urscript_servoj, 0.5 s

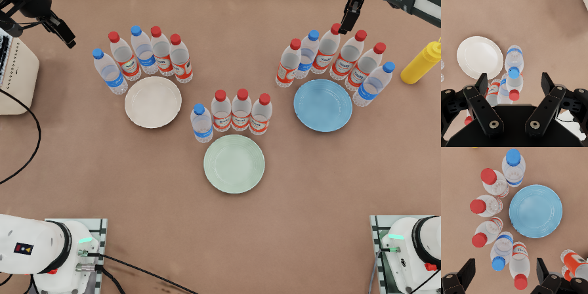R joints 52 7 -29 -101 3 108 132, 548 -285 335, 0 -1 -100, -94 35 0, 80. L joints -10 -9 4 -118 -1 110 -146, 508 457 345, 0 -2 -100, 65 76 -1, 80. Camera -32 37 1048, 31 1 -95, -1 -100 -2
servoj([0.9074, 0.1185, -0.5123, -1.7655, 0.0525, 1.8801, 2.3044]) # right
rq_move(23) # right
servoj([-0.1787, -0.1484, 0.0678, -2.0661, -0.0139, 1.9148, -2.5569]) # left
rq_move(25) # left

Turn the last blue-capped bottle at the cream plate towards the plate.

rq_move(24) # right
servoj([-0.1719, -0.1757, 0.0722, -2.1167, 0.0049, 1.9319, -2.5278]) # left
